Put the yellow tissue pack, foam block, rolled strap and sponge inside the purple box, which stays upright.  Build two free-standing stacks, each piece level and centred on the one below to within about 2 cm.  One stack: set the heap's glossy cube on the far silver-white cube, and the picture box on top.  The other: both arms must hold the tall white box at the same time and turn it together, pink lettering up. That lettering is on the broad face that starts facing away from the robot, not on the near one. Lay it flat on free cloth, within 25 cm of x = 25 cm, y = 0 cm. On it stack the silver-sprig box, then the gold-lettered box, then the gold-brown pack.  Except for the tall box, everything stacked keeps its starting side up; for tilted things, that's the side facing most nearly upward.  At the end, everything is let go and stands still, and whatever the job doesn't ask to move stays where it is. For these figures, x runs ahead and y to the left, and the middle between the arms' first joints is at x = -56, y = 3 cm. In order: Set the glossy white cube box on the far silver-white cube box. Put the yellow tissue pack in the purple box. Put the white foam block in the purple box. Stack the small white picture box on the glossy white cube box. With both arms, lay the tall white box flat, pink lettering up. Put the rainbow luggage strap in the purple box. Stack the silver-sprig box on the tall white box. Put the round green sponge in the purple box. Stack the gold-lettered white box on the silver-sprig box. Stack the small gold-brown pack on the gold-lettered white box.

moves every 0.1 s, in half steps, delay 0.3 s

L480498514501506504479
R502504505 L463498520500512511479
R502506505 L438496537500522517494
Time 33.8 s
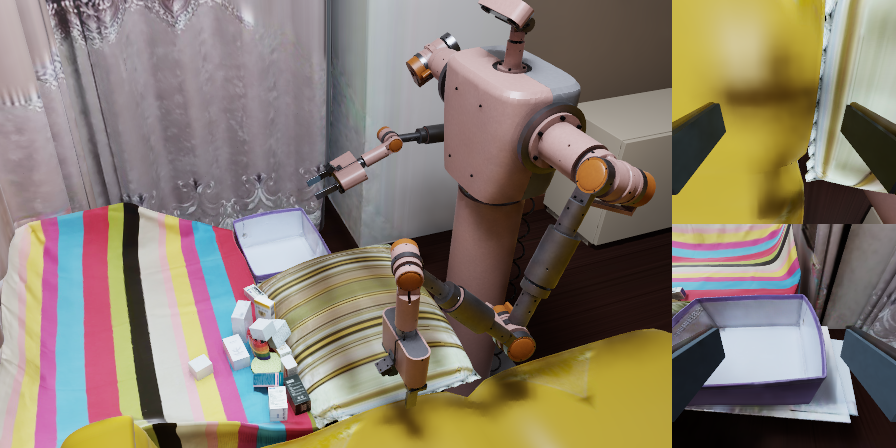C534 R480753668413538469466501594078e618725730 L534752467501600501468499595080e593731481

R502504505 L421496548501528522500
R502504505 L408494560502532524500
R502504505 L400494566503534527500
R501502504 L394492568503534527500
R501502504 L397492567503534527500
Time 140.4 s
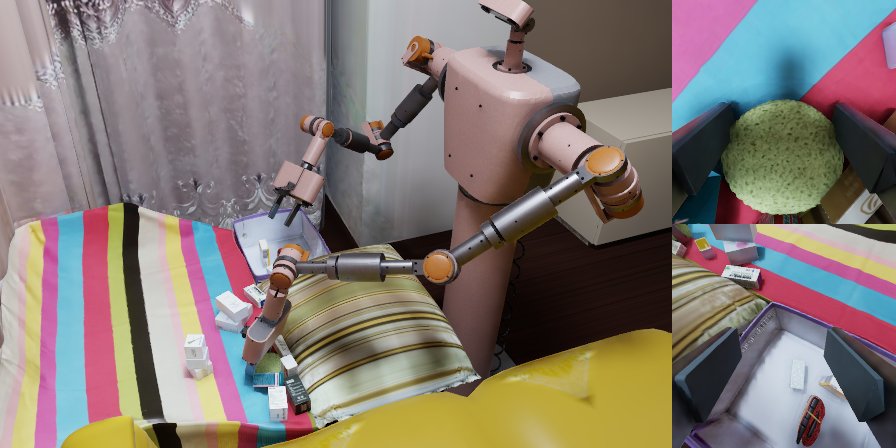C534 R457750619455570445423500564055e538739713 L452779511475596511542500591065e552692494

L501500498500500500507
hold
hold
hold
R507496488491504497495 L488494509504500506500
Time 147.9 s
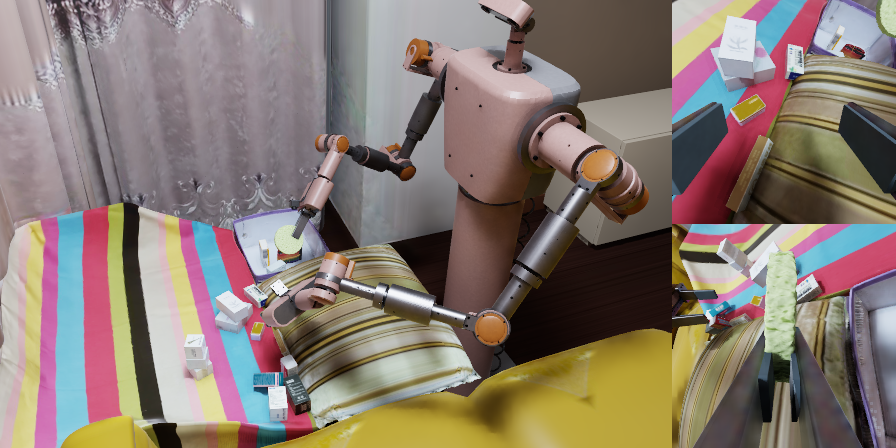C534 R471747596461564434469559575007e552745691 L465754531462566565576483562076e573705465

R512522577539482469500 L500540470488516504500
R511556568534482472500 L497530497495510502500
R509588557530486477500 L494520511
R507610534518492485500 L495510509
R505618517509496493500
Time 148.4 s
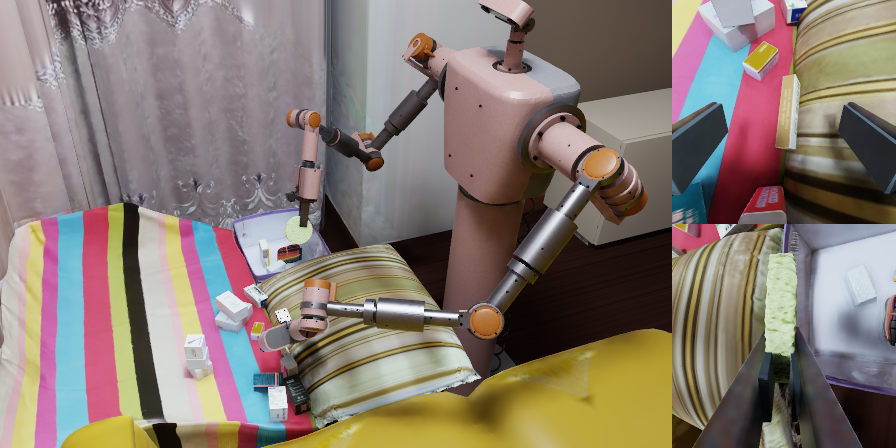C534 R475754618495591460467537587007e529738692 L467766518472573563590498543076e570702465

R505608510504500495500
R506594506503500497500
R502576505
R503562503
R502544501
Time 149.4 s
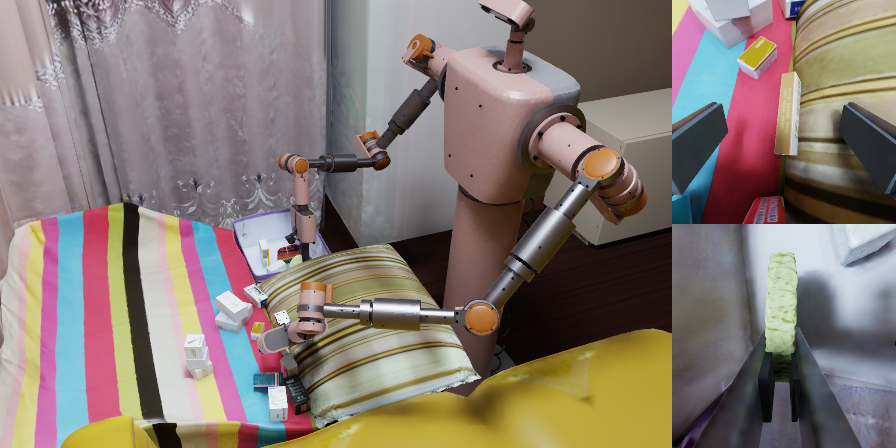C534 R476792624504595470467530589007e534740697 L466767519472573563590497543076e568702467

R498500499500500500536 L500500500500500500465
R500500500500500500536 L500500500500500500465
R500500500500500500517 L500500500500500500483
hold
hold
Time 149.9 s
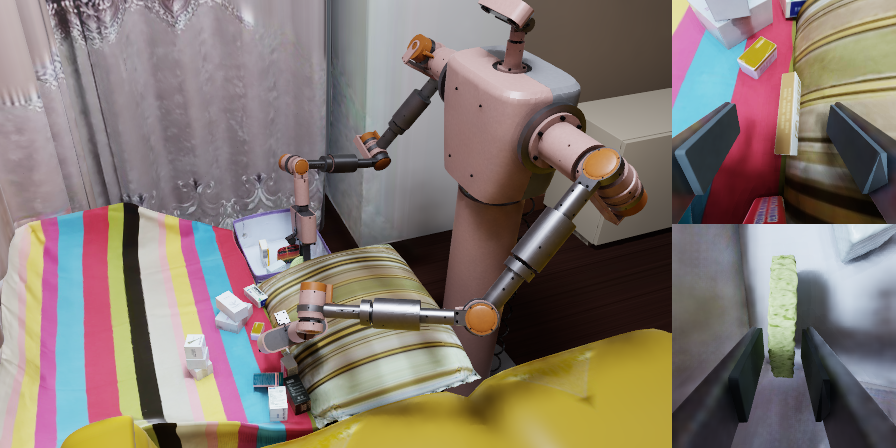C534 R476792624504595470467530590033e534740697 L466767519472573563590497543051e568702467

hold
R494478500 L495504515
R489458502 L487510529
R477426500497494508500 L482514538
R465400498496492518500 L481516540
R460406494491484535500 L484518522
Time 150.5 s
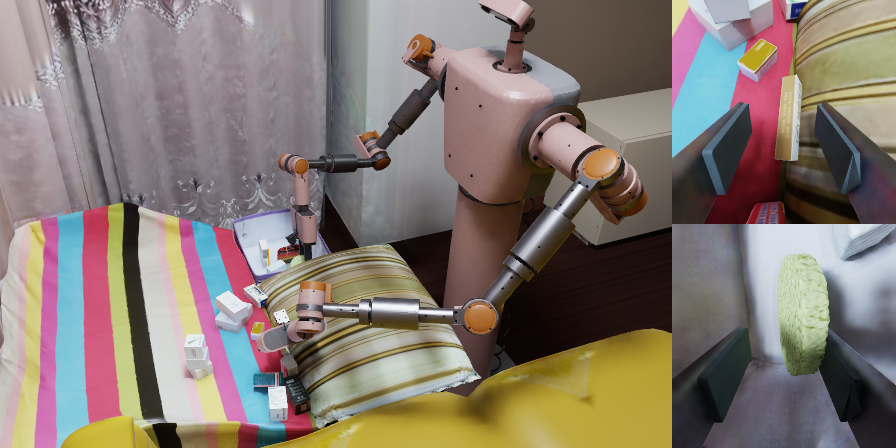C534 R476789624505595470466529589042e533740698 L465768522472572563590497543043e567701469

R459420489487476546500 L485520505
R461428490488476551500 L484514496
R463432491488476551500 L481506495
R465436490489478549500 L481502495
R469442491491480543500 L482500496
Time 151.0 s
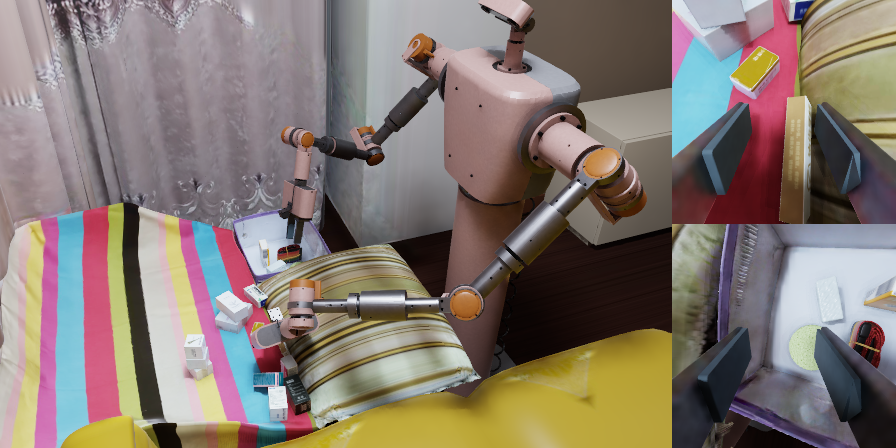C534 R465765622480590461444522580042e530738703 L461773526472573563590498543043e562699477

R477454494491482535500 L491500497
R481464495492486527500 L496500499
R488476498495492519500
R492484499497494514500 Le504504495
R496492501498496506500 Le505504493
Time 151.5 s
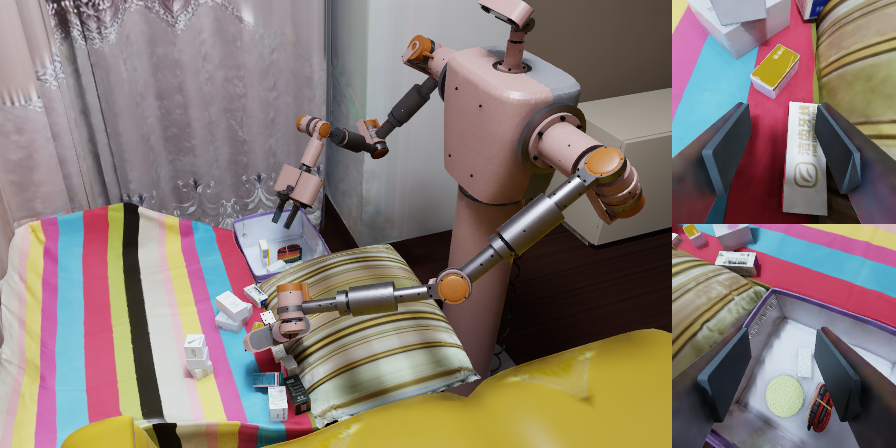C534 R458752619458575449426505567042e534738712 L457773525472573563590498543043e557695482

Re505504493 Le505504493
Re505504491 Le505504493
Le505504493
Le505504493
Le505504493
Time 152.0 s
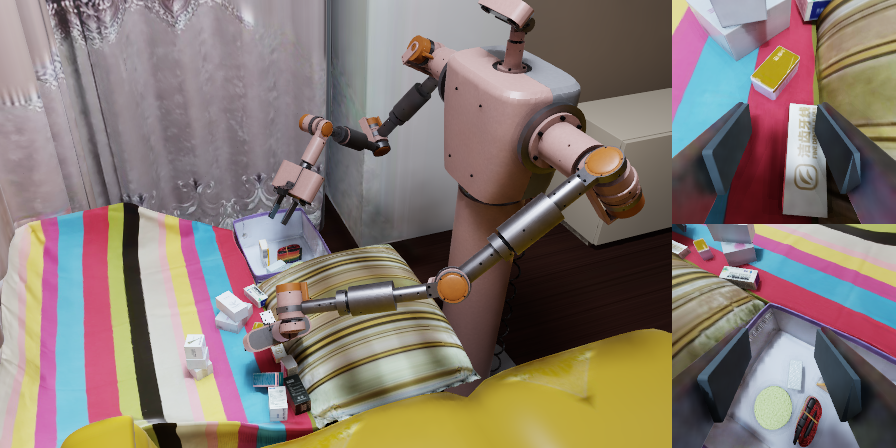C534 R456749620454570445423500564042e535738716 L457772525472572563590497543043e557695482

L510502497496502501500e511510487
L517504494492506499500e515512478
L522504491489510500500
L523504489488508498500
L520504492490508498500
L515502495494506500500
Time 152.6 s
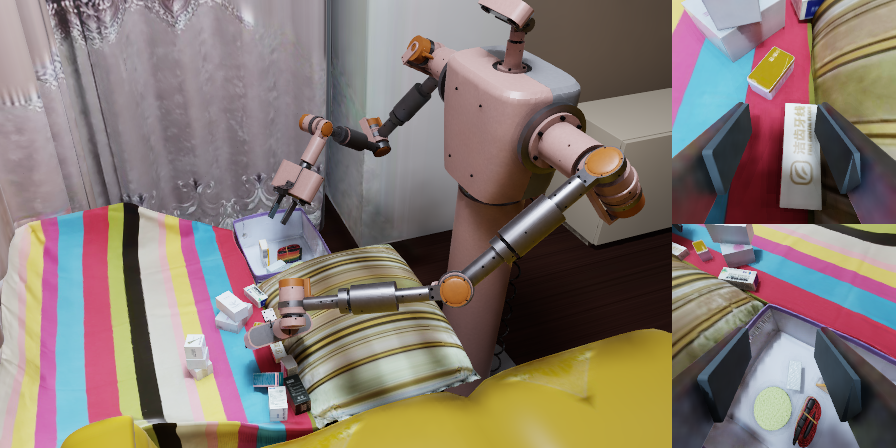C534 R456749620454570445423500564042e536738715 L459772524474575561592500540043e558696479

L508502496
hold
hold
hold
L500510500
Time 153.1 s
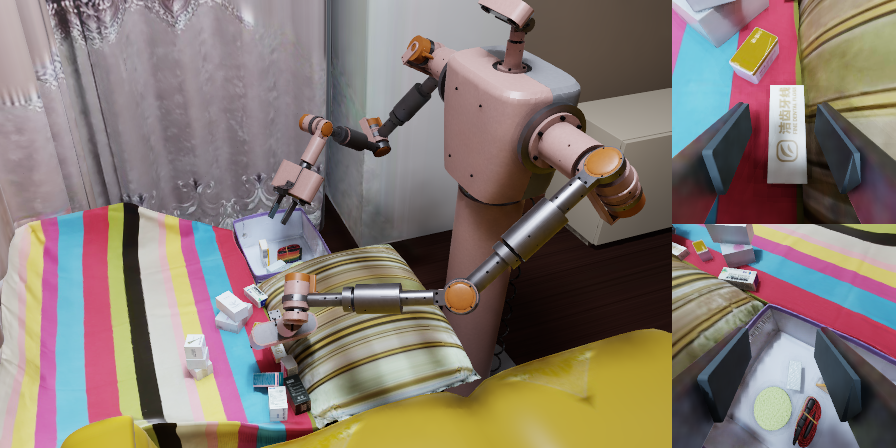C534 R456749620454570445423500564042e536738715 L462772523477578558593501536043e560697477

L500520500
L501522498
L499520502
L500512500
hold
hold
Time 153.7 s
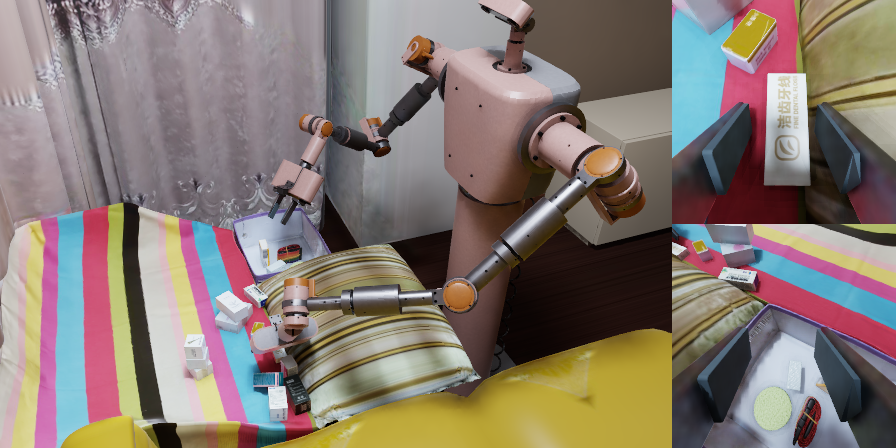C534 R456749620454570445423500564042e536738715 L462776523477579557593501536043e559697478

hold
L500500500500500500495
L499500502500500500495
L499500502500500500492
L500500500500500500492
L500500500500500500492
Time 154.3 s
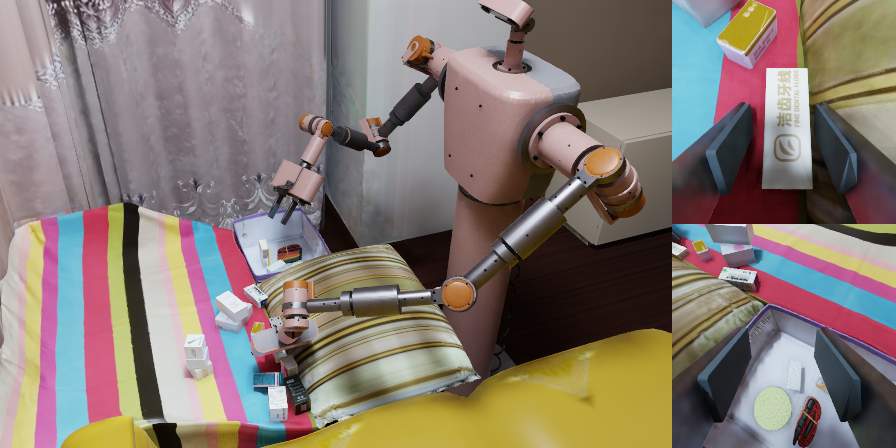C534 R456749620454570445423500564042e536738715 L462777523477579557593501536040e559697479

L500500500500500500492
L500500500500500500492
L500500500500500500492
L498500499500500500492
L500500500500500500495
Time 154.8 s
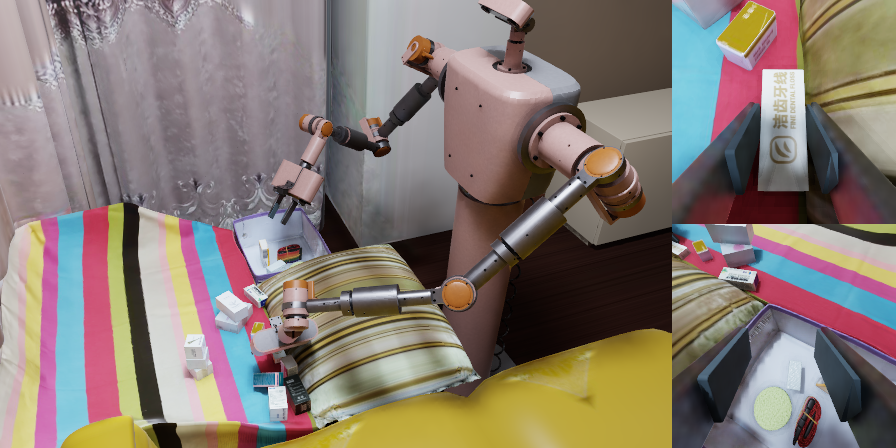C534 R456749620454570445423500564042e536738715 L462777523477579557593501536029e559697479

L500500500500500500506
hold
hold
hold
hold
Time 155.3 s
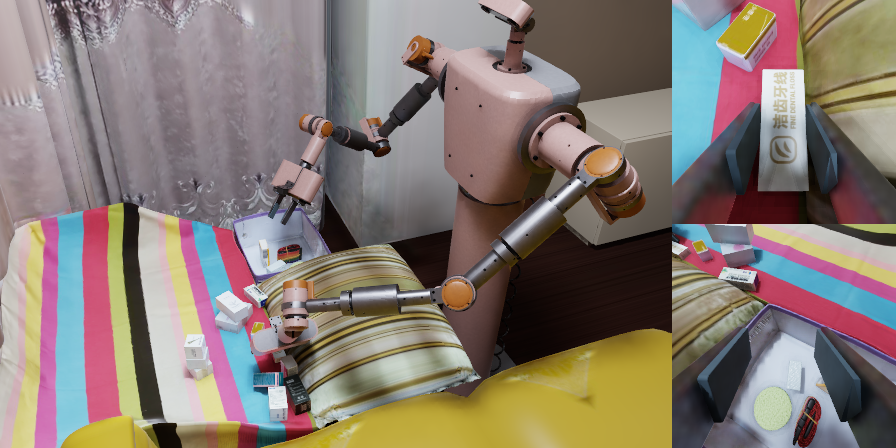C534 R456749620454570445423500564042e536738715 L462777523477579557593501536029e559697478

L500478500
L500454500
L486424514499492502500
L469400527501484503500
L444412550501470504500
L422430569501456504500
L412462583501454504500e471502568
L410490589501454504500e467506597
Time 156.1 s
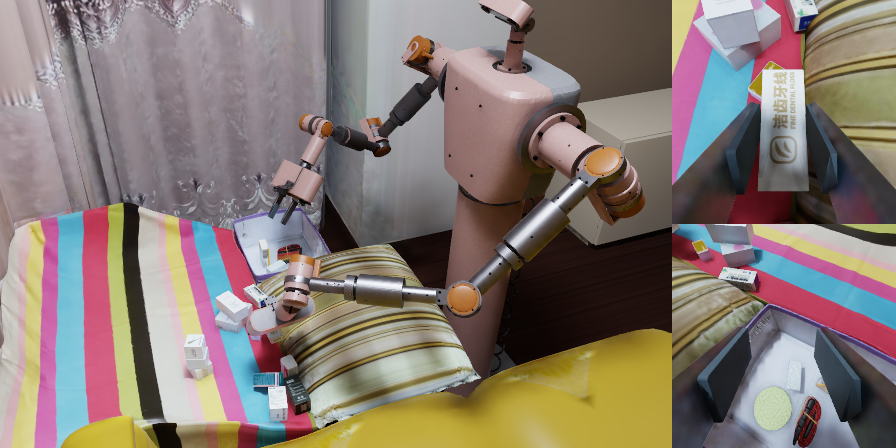C534 R456749620454570445423500564042e536738715 L455759528469578553586499551029e559695477

L423500576501460503500
L439500567501468503500
L464512540499480502500
L485524522499494502500
L495526509
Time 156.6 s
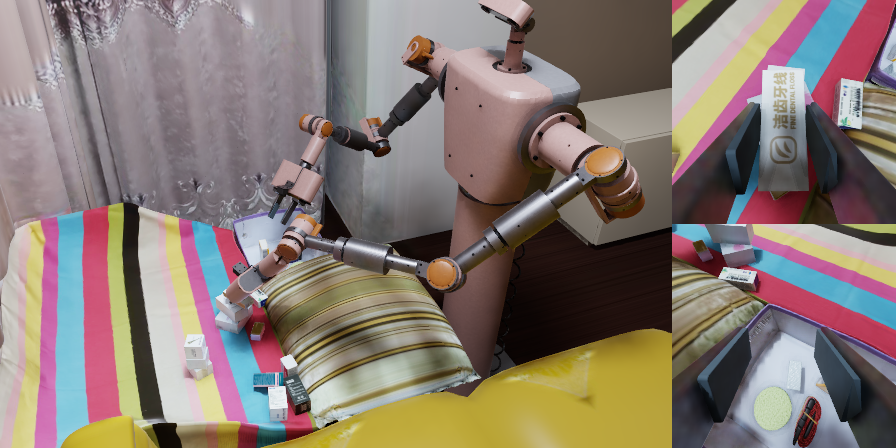C534 R456749620454570445423500564042e536738715 L435755547448577537558499582029e553694492

L497522501
L500512500
hold
hold
hold
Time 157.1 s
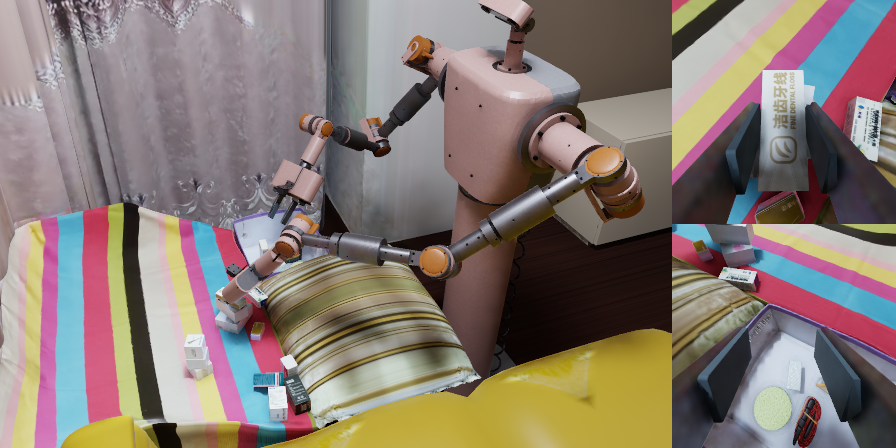C534 R456749620454570445423500564042e536738715 L432760549446577535555501583029e551693499

L500500500500500500536
L500500500500500500536
L500500500500500500519
hold
hold
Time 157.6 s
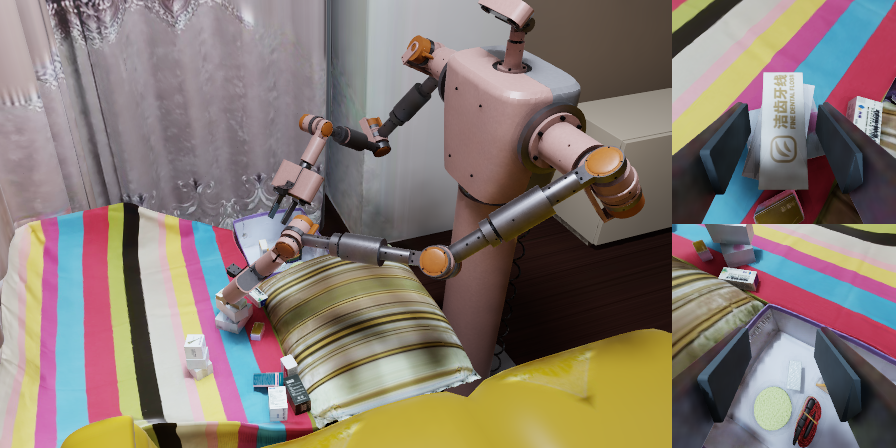C534 R456749620454570445423500564042e536738715 L432760549446577535555501583063e551693499

hold
L508480496
L514460492
L548482473499482502500
L581514453498462499500
L596540452496462501500e590618463
L593554449496458501500e596622499
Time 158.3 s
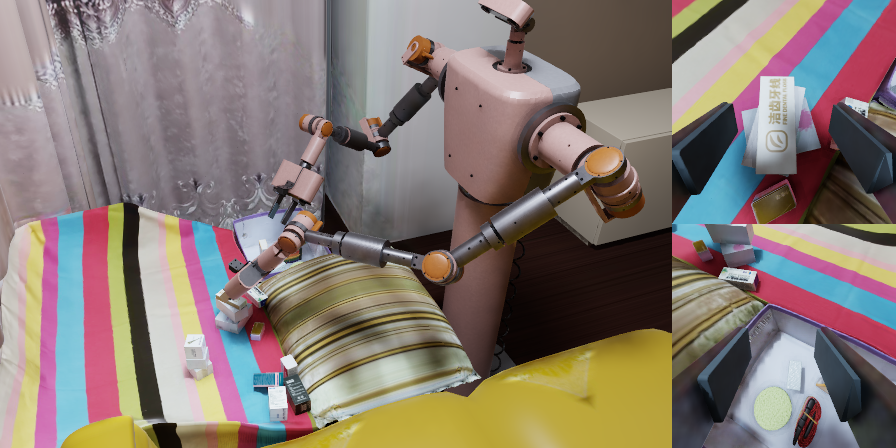C534 R456749620454570445423500564042e536738715 L436753547443576532548499588063e556699494

L572548465500464500500
L558544474501472498500
L523534485498486499500
L496526499e509518527
L493514502e504510523
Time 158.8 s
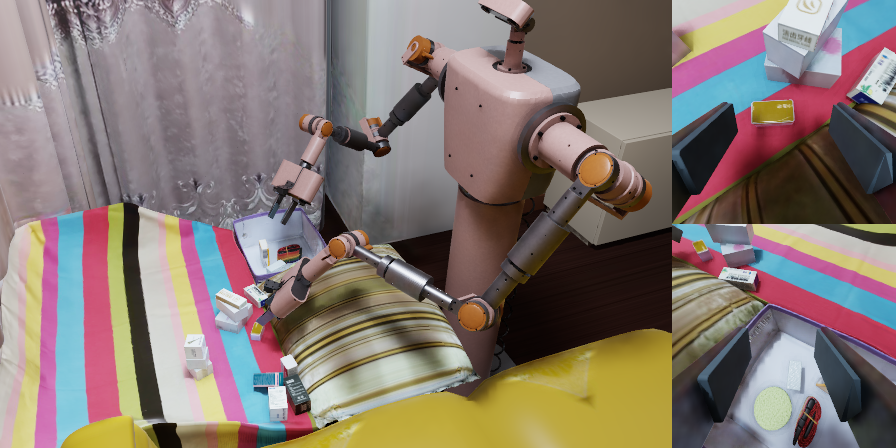C534 R456749620454570445423500564042e536738715 L457766536437577510515500599063e573719488

L497502503
hold
hold
hold
L489516502
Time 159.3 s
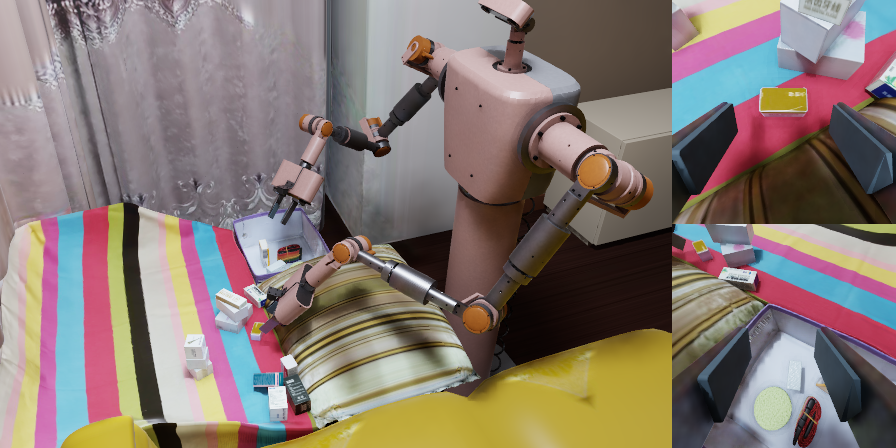C534 R456749620454570445423500564042e536738715 L456768535437577508514501599063e575723491

L478530503501502503500
L473536503
L473536503
L478528503
L484518503
L493508502
hold
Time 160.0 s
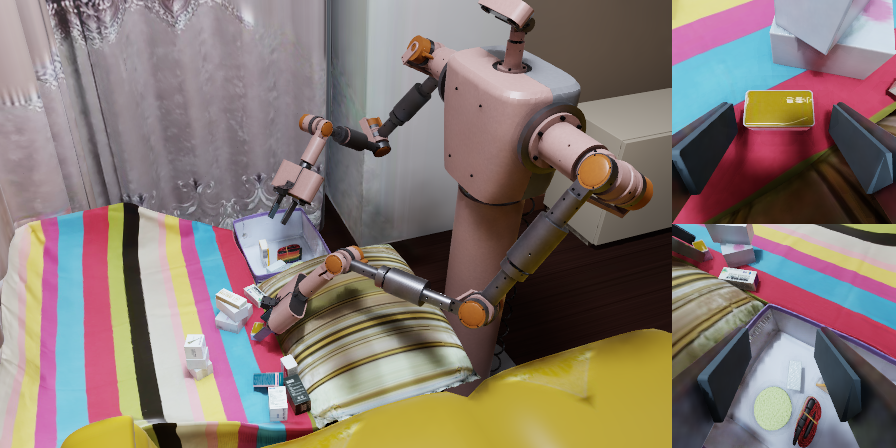C534 R456749620454570445423500564042e536738715 L451777537436576510515500599063e573722494

hold
hold
L500500500500500500495
L500500500500500500495
L500500500500500500492
L500500500500500500492
